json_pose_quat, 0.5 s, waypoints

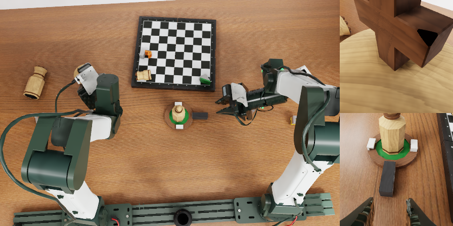R 307 -133 62, 1 86 -52, 100 -1 0, 32. L 418 275 70, 76 49 -43, 56 -83 4, 53. Camera 8 26 895, 33 0 -94, -5 -100 -1
{"right": {"position": [0.307, -0.133, 0.062], "rotation": [0.345, -0.618, -0.614, -0.350], "gripper": 0.032}, "left": {"position": [0.418, 0.275, 0.070], "rotation": [0.142, -0.806, -0.257, -0.514], "gripper": 0.053}}

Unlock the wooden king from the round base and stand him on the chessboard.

{"right": {"position": [0.307, -0.133, 0.063], "rotation": [0.346, -0.619, -0.613, -0.348]}, "left": {"position": [0.410, 0.286, 0.067], "rotation": [0.159, -0.806, -0.255, -0.509], "gripper": 0.013}}
